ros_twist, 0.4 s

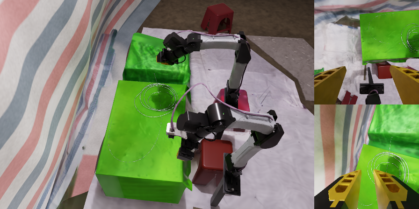R 437 -238 249, 66 -19 -73, -73 -39 -56, 26. L 272 275 302, 45 -2 -89, 2 -100 3, 94. Camera 283 762 1192, 10 -60 -80, -99 -17 0

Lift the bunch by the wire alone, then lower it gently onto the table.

right_twist: {linear: {x: 0.019, y: -0.069, z: -0.096}, angular: {x: 0.13, y: 0.26, z: 0.01}}
right_gripper: {position: 0.032}
left_twist: {linear: {x: 0.000, y: 0.000, z: 0.000}, angular: {x: 0.00, y: 0.00, z: 0.00}}
left_gripper: {position: 0.094}
